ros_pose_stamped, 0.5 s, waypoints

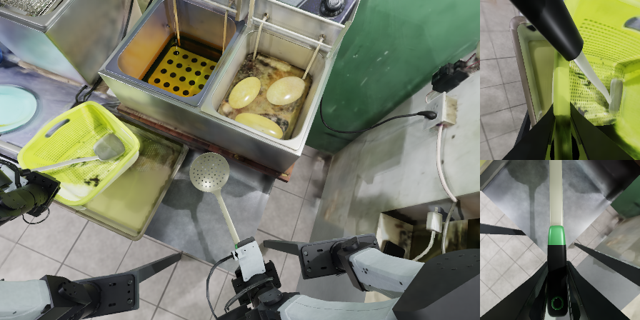R 7 -64 149, 37 13 -92, 26 -96 -3, 26. L 290 448 119, 45 12 -89, 74 -62 28, 12. Camera 88 -12 801, 30 -11 -95, -14 -99 7
right_pose: {position: {x: 0.0073, y: -0.0642, z: 0.1492}, orientation: {x: -0.972, y: -0.126, z: -0.196, w: 0.043}}
right_gripper: {position: 0.0263}
left_pose: {position: {x: 0.2901, y: 0.4479, z: 0.1188}, orientation: {x: 0.868, y: 0.436, z: 0.234, w: 0.046}}
left_gripper: {position: 0.0121}

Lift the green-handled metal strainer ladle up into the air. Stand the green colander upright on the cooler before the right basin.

right_pose: {position: {x: 0.0084, y: -0.0696, z: 0.2203}, orientation: {x: -0.974, y: -0.101, z: -0.204, w: 0.014}}
right_gripper: {position: 0.0000}
left_pose: {position: {x: 0.3015, y: 0.4523, z: 0.1366}, orientation: {x: 0.863, y: 0.430, z: 0.260, w: 0.052}}
left_gripper: {position: 0.0000}
